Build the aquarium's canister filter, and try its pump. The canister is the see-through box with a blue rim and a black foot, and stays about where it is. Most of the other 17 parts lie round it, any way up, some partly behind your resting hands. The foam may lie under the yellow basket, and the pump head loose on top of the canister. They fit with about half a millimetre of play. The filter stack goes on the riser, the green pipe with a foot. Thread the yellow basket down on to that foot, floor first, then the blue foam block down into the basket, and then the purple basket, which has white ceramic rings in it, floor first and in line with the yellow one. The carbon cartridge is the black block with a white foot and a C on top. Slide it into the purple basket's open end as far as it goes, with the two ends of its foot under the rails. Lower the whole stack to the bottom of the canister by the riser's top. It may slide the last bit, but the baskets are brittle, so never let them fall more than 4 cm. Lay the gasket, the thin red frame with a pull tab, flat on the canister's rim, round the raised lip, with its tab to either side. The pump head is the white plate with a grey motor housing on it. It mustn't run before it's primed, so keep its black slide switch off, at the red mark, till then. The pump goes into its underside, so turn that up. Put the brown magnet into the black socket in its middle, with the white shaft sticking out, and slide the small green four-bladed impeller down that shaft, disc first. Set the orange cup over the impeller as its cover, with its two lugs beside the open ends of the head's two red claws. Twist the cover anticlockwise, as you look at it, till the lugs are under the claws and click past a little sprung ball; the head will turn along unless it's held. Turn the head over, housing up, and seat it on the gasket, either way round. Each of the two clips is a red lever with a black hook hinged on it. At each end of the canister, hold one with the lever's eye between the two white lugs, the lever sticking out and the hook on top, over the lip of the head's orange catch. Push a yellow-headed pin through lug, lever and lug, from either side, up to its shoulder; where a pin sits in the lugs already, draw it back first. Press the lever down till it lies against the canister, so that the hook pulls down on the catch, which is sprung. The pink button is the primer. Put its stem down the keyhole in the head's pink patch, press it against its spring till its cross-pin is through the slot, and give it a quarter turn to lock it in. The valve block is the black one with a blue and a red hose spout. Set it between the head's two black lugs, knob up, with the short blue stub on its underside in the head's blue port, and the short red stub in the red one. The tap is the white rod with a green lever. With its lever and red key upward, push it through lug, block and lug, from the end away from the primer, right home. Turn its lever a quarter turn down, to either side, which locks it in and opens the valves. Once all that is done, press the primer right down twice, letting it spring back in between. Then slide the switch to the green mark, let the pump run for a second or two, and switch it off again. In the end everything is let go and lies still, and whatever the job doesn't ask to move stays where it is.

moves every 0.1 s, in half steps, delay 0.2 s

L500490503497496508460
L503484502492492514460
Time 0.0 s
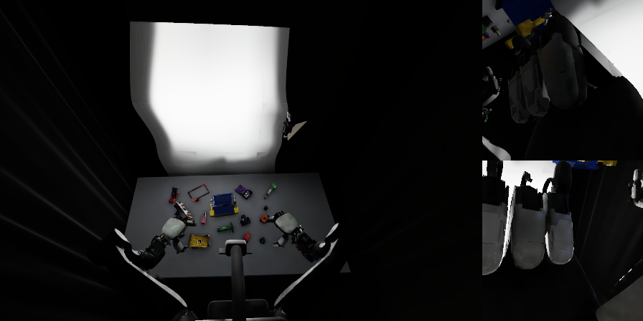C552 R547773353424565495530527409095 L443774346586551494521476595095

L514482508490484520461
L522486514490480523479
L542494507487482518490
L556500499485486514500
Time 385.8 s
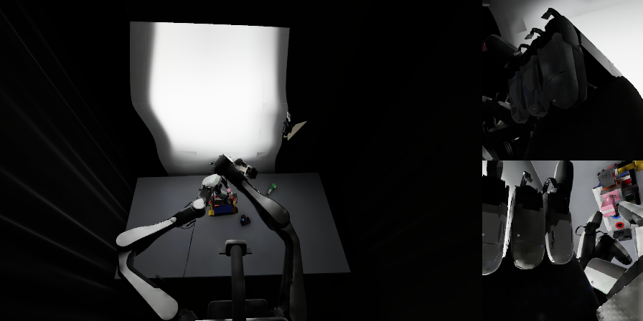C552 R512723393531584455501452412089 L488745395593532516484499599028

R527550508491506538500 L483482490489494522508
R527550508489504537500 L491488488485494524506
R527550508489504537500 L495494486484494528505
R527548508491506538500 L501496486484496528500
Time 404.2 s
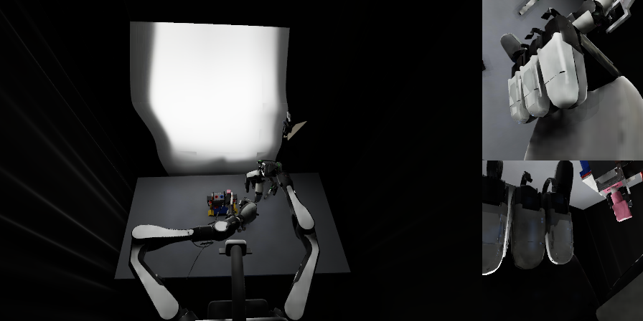C552 R522755396453562437541452423090 L503754374484593532592503539066

L502542504515500504500
L502536504512500504500
L503532502510502503500
L503530500506500502500
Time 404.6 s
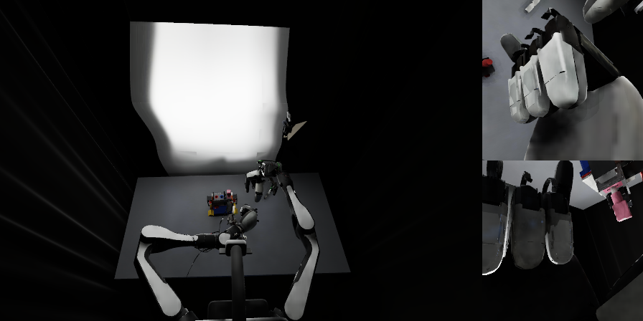C552 R522755396453562437541452423090 L504765373482590541592501539066

L502520501506500502500
L502516501
L502516501504500501500
L502514501
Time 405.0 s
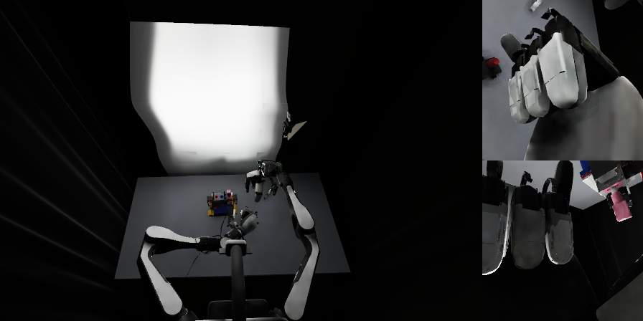C552 R522755396453562437541452423090 L505770373481587544592501538066

L500514500504500501500
L502514501
L500510500
L502502501
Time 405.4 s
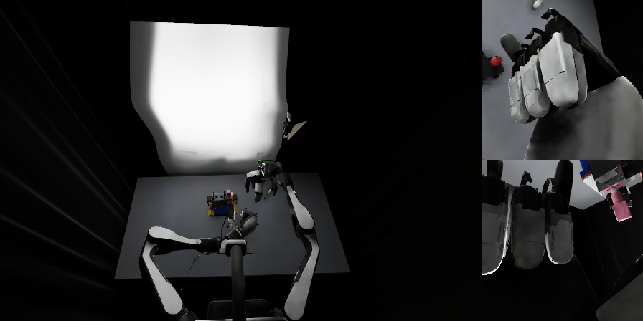C552 R522755396453562437541452423090 L505773373480587546592501538066

hold
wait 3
L504490501495500496500
L511480498486502495500
L528498503479500491500
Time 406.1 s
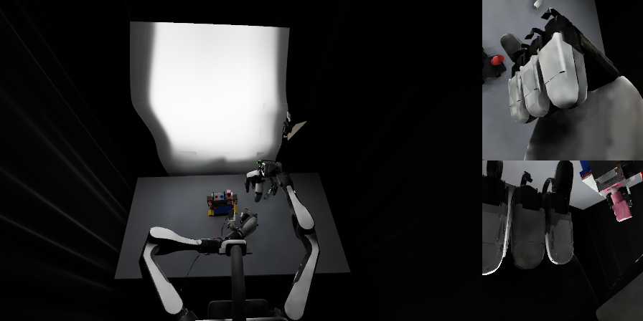C552 R522755396453562437541452423090 L505774372480587546592501538066

L537522508474498488500
L539550505474500488500
L536560502477502490500
L522540501488502496500
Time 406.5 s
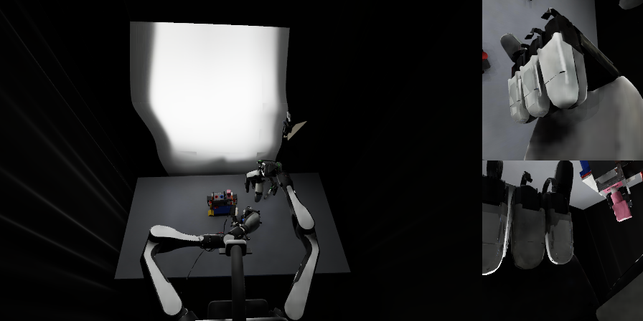C552 R522755396453562437541452423090 L510775373486593533592500539066

L512536501496502499500
L504538501496500499500
L503540500
L500534500
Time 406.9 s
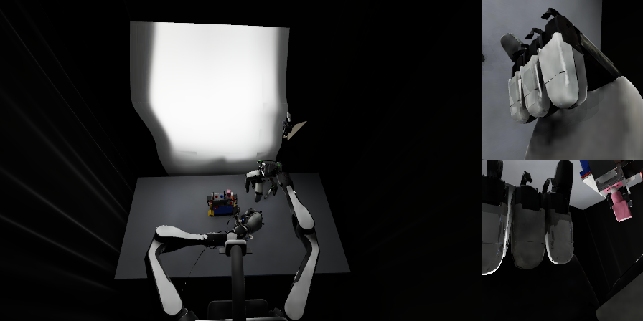C552 R522755396453562437541452423090 L514783374490596525592499539066

L502524501500502500500
L503514500
L502512501
L502512501
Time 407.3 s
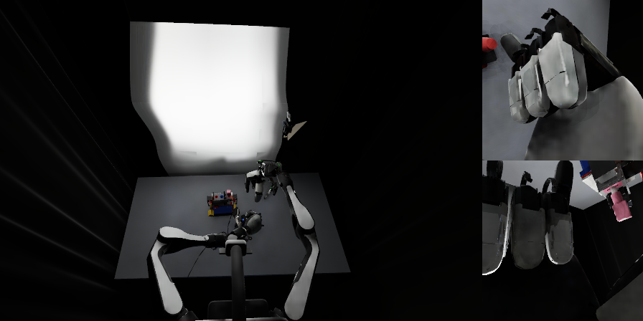C552 R522755396453562437541452423090 L513789374490597524592500539066

L499516502
L499518502
L499516502
L500512500
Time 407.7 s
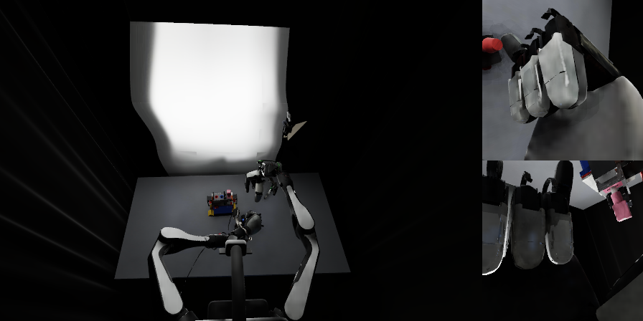C552 R522755396453562437541452423090 L513792374490597524592500539066

L501506498500500500460
L501502498500500500460
L500500500500500500460
L500500500500500500460
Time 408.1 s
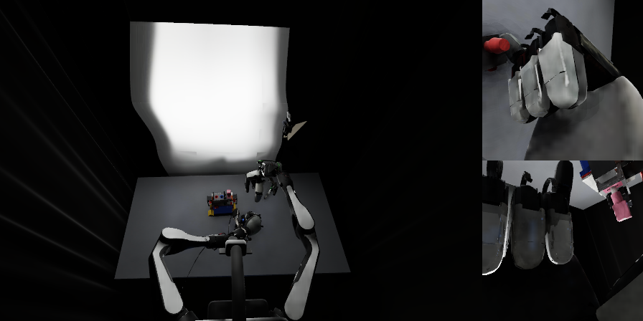C552 R522755396453562437541452423090 L513793374490597524592500539054

L500502500500500500460
L500500500500500500460
hold
hold
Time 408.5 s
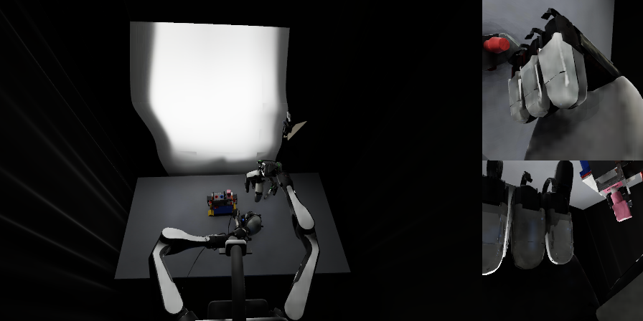C552 R522755396453562437541452423090 L514793374490597524592500538049

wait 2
L501470498
L503440500
L501422496496498492490
L498416493494496485490
L491448496497496490490
L487460498496496485490
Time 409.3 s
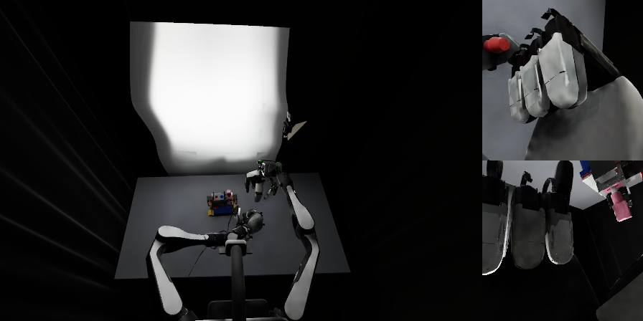C552 R522755396453562437541452423090 L515784373492597522592498538049

L489460492493496477490
L482458491491496473490
L479460494490496470490
L477462497491494468490
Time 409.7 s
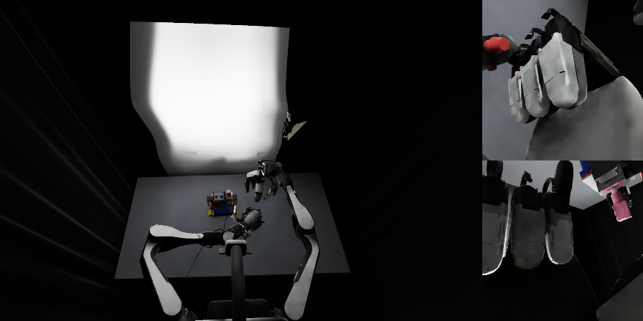C552 R522755396453562437541452423090 L514776370506599515590488542049

L476462499493494470490
L478464499493494470490
L477466497493494470490
L478466496491496468490
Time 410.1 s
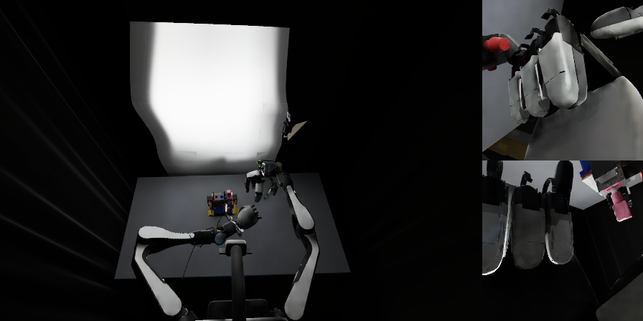C552 R522755396453562437541452423090 L512769368532595505582470548049

L481466495493496467490
L480466497494494468490
L479466494491494468490
L480466493490494467490
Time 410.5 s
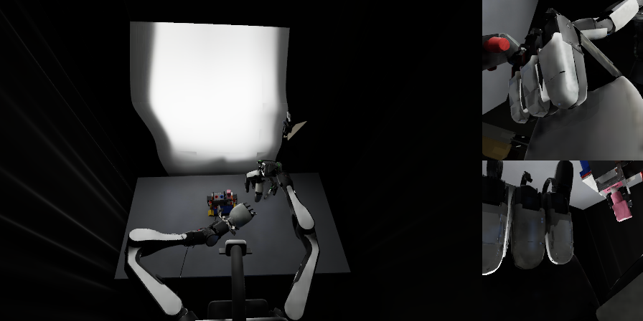C552 R522755396453562437541452423090 L510763365554584498571456555049

L482466494490494467490
L482466494490494467490
L483466492488494466490
R498496486492500504500 L483466492488492466490
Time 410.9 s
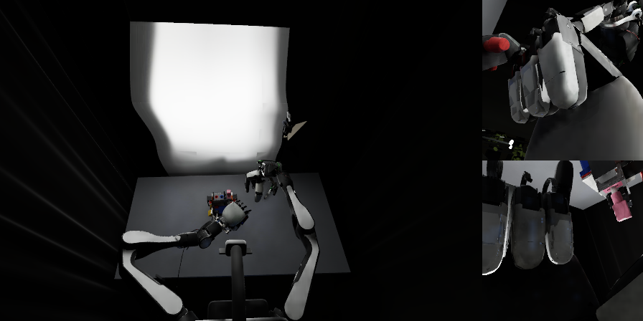C552 R522755396453562437541452423090 L508758363571570492559447561049

R498492473483500510500 L483468492488492466490
R496488459474500515500 L484468491488492463490
R497488450468502516500 L484468491488492463490
R498490446465500516500 L484468491487494465490
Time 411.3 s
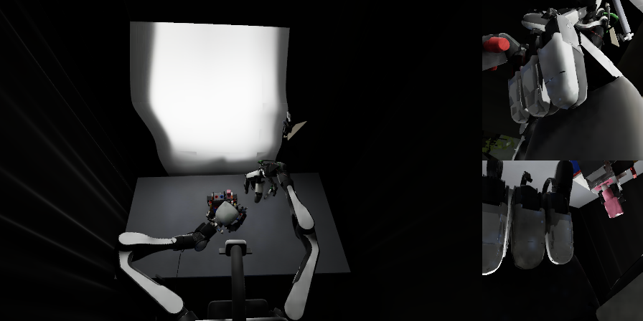C552 R521753393451555432544449426090 L506752361586550489543441569049

R498488446465500516500 L484468491487494465490
R501488448465502516500 L484468491488494466490
R504488448467502517500 L484468491488492466490
R504488445465500519500 L486468489487492465490
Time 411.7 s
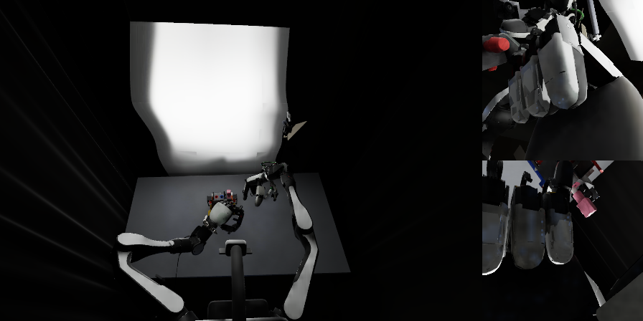C552 R519749382444529422551438440090 L503746358597523489523440577049

R504488445465498516500 L487468488485494464490
R502488444465498516500 L487470488487494465490
R499488444467500517500 L487470490487494465490
R502488444467500517500 L488470489485494464490
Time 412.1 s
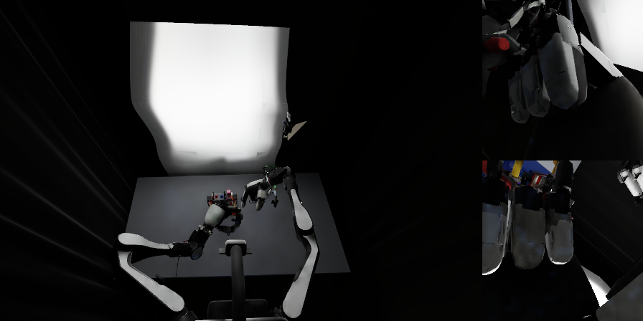C552 R519746373442506419559434453090 L501741356600501491508444582049

R504490442465498516500 L491470488487494465490
R504488442465498516500 L494470485487494465490
R501488443465498516500 L495470486485494466490
R503490450469500514500 L517470490490496477490
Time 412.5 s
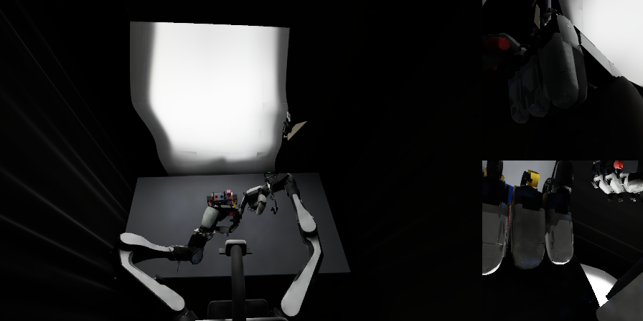C552 R517742363443480420568434468090 L499735354597476496492452587049

R504494458474500511500 L534472495495498486490
R504496468481500508500 L541474496497500490490
R504496475485500506500 L535478494498500493490
R502498484490500503500 L521486496
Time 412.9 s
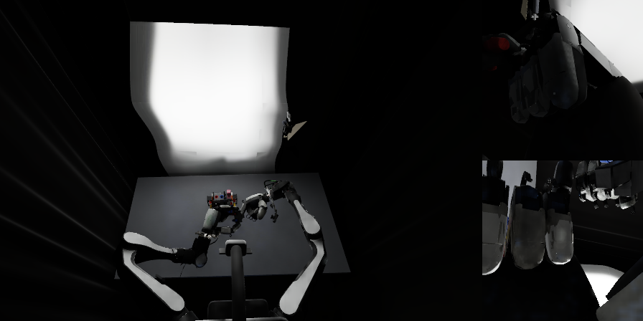C552 R517739355446458427575437481090 L503730353593463500483459590049

R502500484490500503500 L510492497
R500498483489500504500 L503496500
R500498480488500506500
R502498481489500504500
